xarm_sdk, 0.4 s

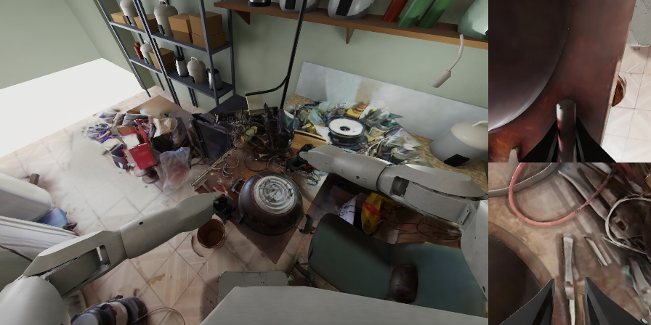R 682 -210 57, 17 22 -96, 46 -88 -12, 29. L 430 133 17, 8 -20 -98, -81 56 -19, 15. Base. Head 0 54. Camera 159 62 837, 59 0 -80, 0 -100 -1
right.set_servo_cartesian([682.3, -209.7, 57.0, -172.7, -14.4, 25.5])
right.set_gripper_position(274)
left.set_servo_cartesian([429.7, 133.3, 17.2, -169.1, -6.8, -126.1])
left.set_gripper_position(141)
base.move(0.0, 0.0, 0.0)
head.move(0.0, 53.9)

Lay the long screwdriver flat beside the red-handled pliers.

right.set_servo_cartesian([680.6, -208.5, 38.6, -173.1, -13.6, 27.8])
right.set_gripper_position(287)
left.set_servo_cartesian([429.4, 132.8, 15.6, -169.2, -6.5, -126.3])
left.set_gripper_position(282)
